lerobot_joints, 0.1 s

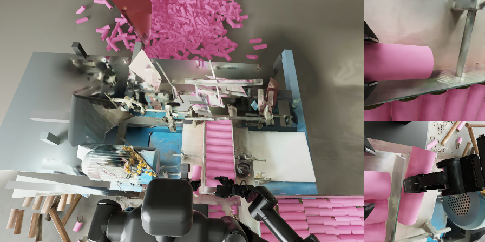R joints 75 -66 -30 -139 -2 7 40, 205 -227 375, 16 59 -79, 98 1 20, 64. L joints 14 7 -46 -120 72 41 69, 226 -119 320, 35 -39 -85, -4 -92 40, 49. Camera 80 -42 1576, 39 2 -92, 7 -100 1
{"right_j1.pos": 75.0, "right_j2.pos": -66.0, "right_j3.pos": -29.6, "right_j4.pos": -139.2, "right_j5.pos": -2.1, "right_j6.pos": 6.6, "right_j7.pos": 40.4, "right_grip.pos": 59, "left_j1.pos": 14.0, "left_j2.pos": 7.0, "left_j3.pos": -45.6, "left_j4.pos": -120.1, "left_j5.pos": 72.5, "left_j6.pos": 41.5, "left_j7.pos": 69.1, "left_grip.pos": 46}

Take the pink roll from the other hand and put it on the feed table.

{"right_j1.pos": 74.9, "right_j2.pos": -66.0, "right_j3.pos": -29.5, "right_j4.pos": -139.2, "right_j5.pos": -2.1, "right_j6.pos": 6.6, "right_j7.pos": 40.4, "right_grip.pos": 59, "left_j1.pos": 14.0, "left_j2.pos": 7.0, "left_j3.pos": -45.6, "left_j4.pos": -120.1, "left_j5.pos": 72.5, "left_j6.pos": 41.4, "left_j7.pos": 69.1, "left_grip.pos": 36}
